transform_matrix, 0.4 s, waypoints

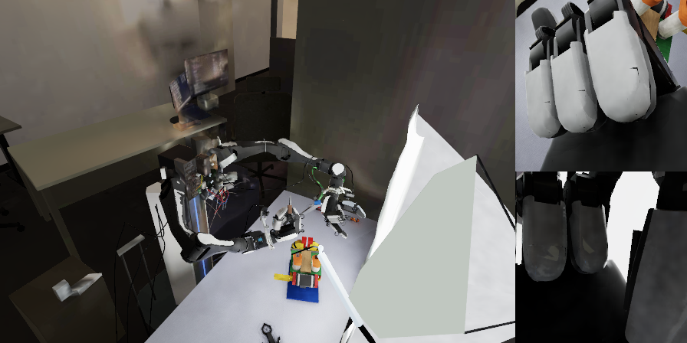R 404 40 345, 28 -7 96, -76 -63 18, 13, tips 33 94 73, 35 54 77, 22 77 10, 38 76 -3, 52 74 -17. L 629 168 277, 86 -3 -51, -33 -80 -50, 89, tips 27 -126 77, 28 -11 81, 21 -71 12, 35 -70 -1, 51 -70 -13. Camera 782 -809 1092, -45 72 -53, 85 53 0
right matrix: -0.589 -0.758 0.282 0.404 0.775 -0.628 -0.070 0.040 0.230 0.177 0.957 0.345; gripper: 0.013; thumb: 0.033 0.094 0.073; index: 0.035 0.054 0.077; middle: 0.022 0.077 0.010; ring: 0.038 0.076 -0.003; little: 0.052 0.074 -0.017
left matrix: 0.398 -0.328 0.857 0.629 -0.599 -0.800 -0.028 0.168 0.695 -0.502 -0.514 0.277; gripper: 0.089; thumb: 0.027 -0.126 0.077; index: 0.028 -0.011 0.081; middle: 0.021 -0.071 0.012; ring: 0.035 -0.070 -0.001; little: 0.051 -0.070 -0.013

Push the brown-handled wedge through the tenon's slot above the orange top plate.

right matrix: -0.474 -0.722 0.505 0.430 0.623 -0.680 -0.387 0.030 0.622 0.131 0.772 0.356; gripper: 0.000
left matrix: 0.398 -0.327 0.857 0.629 -0.599 -0.800 -0.027 0.168 0.695 -0.503 -0.514 0.276; gripper: 0.094; ring: 0.036 -0.070 -0.001
